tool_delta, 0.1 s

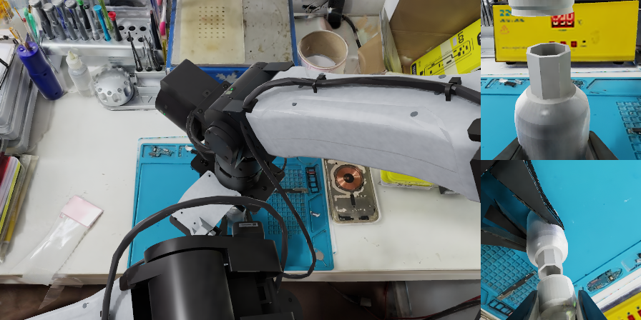R 1 567 241, -5 99 12, -80 -11 59, 23. L 3 656 232, -7 7 99, 100 2 7, 32. Camera 697, 1 89 45, 100 -2 0

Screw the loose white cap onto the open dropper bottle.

R499500507501500501490 L501501500500500500485
